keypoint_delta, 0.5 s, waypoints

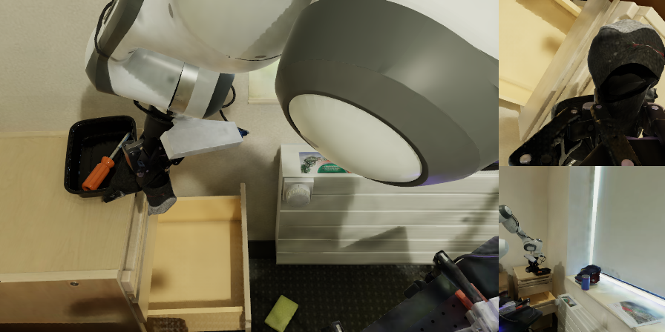R -182 617 515, -37 92 -15, -73 -39 -56, 30. Camera 741, 0 75 66, 100 0 0

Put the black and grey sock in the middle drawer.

R592619510462484494499504545
